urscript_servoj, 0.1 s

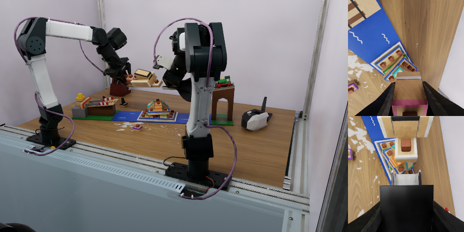R joints 33 76 64 -34 -10 -56, 299 -77 206, 48 52 -71, 86 -11 51, 39. L joints -21 83 72 -47 3 -103, 343 162 178, 47 -25 -84, 86 -9 51, 31. Camera -722 -550 503, 85 38 -37, 41 -91 0
servoj([0.5730, 1.3199, 1.1124, -0.5888, -0.1790, -0.9731]) # right
rq_move(143) # right
servoj([-0.3729, 1.4562, 1.2624, -0.8125, 0.0504, -1.7990]) # left
rq_move(166) # left

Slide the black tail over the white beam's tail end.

servoj([0.5735, 1.3160, 1.1067, -0.5918, -0.1837, -0.9761]) # right
rq_move(182) # right
servoj([-0.3693, 1.4620, 1.2613, -0.8099, 0.0580, -1.7910]) # left
rq_move(203) # left
